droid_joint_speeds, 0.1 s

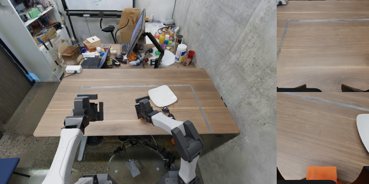R joints 28 109 69 -4 9 7, 434 -43 58, 71 20 -67, 29 -96 2, 50. L joints -1 71 71 -42 1 1, 330 244 222, 73 -2 -68, -3 -100 0, 74. Camera -65 18 888, 65 -4 -76, -4 -100 1

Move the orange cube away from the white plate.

[0.18, -0.32, -0.49, 0.12, 0.02, 0.04, 0.54, 0.00, 0.00, 0.00, 0.00, 0.00, 0.00, 0.00]
